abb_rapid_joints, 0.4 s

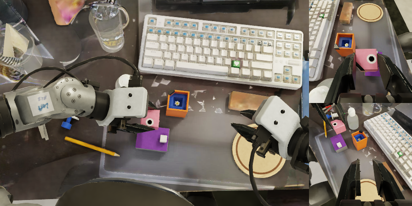R joints 3 -78 -2 -32 53 27 37, 225 -137 144, 35 69 -63, 89 -45 0, 21. L joints -68 74 -84 -24 -56 12 -25, 216 23 99, 3 -79 -61, -100 -6 2, 35. Camera 100 0 729, 23 3 -97, 14 -99 0
T_ROB_R: MoveAbsJ [3.4,-77.6,-2.0,-32.2,52.9,27.1,37.0], vmax, fine, tool0;
T_ROB_R: g_MoveTo 21.0;
T_ROB_L: MoveAbsJ [-68.5,74.4,-83.9,-23.6,-55.7,11.7,-24.6], vmax, fine, tool0;
T_ROB_L: g_MoveTo 34.8;

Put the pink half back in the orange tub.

T_ROB_R: g_MoveTo 20.5;
T_ROB_L: MoveAbsJ [-70.7,71.6,-83.3,-20.6,-55.4,12.6,-27.6], vmax, fine, tool0;
T_ROB_L: g_MoveTo 0.0;
